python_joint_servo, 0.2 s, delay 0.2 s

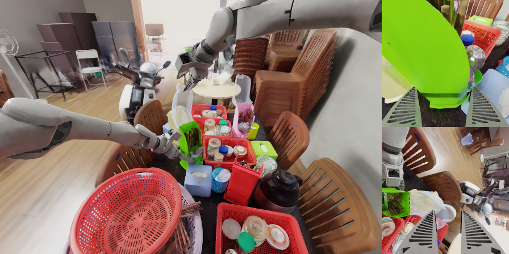R joints 68 -25 -115 -82 28 -14 36, 740 71 495, 57 42 -70, 56 42 71, 59. L joints -32 35 125 -69 -84 6 -15, 673 56 105, 41 -54 -73, -80 -60 -1, 119. Base. Camera 53 25 746, 81 1 -58, 1 -100 1
right.servo_j([1.179, -0.428, -2.007, -1.438, 0.496, -0.238, 0.633])
right.gripper.move(0.059)
left.servo_j([-0.551, 0.607, 2.176, -1.203, -1.459, 0.099, -0.265])
left.gripper.move(0.119)
base.move(0.000, 0.000, 0.000)

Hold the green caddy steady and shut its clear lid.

right.gripper.move(0.061)
left.servo_j([-0.548, 0.596, 2.175, -1.185, -1.460, 0.098, -0.281])
left.gripper.move(0.114)
base.move(0.000, 0.000, 0.001)
